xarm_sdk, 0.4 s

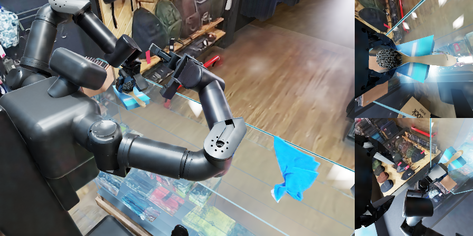R 449 5 322, 32 94 -8, -71 29 64, 103. L 408 224 42, 9 43 -90, -98 19 0, 63. Camera -227 -675 845, 55 47 -69, 66 -76 0
right.set_servo_cartesian([448.6, 5.1, 321.9, 97.0, 49.8, 166.6])
right.set_gripper_position(850)
left.set_servo_cartesian([408.3, 224.3, 42.5, -179.9, 26.2, -100.9])
left.set_gripper_position(521)

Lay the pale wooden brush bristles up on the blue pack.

right.set_servo_cartesian([448.6, 5.1, 322.1, 96.9, 49.8, 166.6])
left.set_servo_cartesian([408.4, 224.2, 42.3, -179.9, 26.2, -100.9])
left.set_gripper_position(850)
